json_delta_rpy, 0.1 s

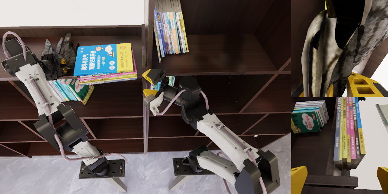R 259 9 19, 51 86 -5, 5 3 100, 94. L 368 367 23, 73 -22 -65, 67 8 74, 11. Camera -166 19 549, 56 -1 -83, -3 -100 0

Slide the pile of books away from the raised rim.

{"right": {"position": {"x": 3.6, "y": 6.2, "z": 0.9}, "rotation": {"roll": 0.0, "pitch": 0.3, "yaw": 0.5}}, "left": {"position": {"x": 6.5, "y": 1.4, "z": 14.2}, "rotation": {"roll": 0.3, "pitch": -1.8, "yaw": 0.2}, "grip": 0.05}}
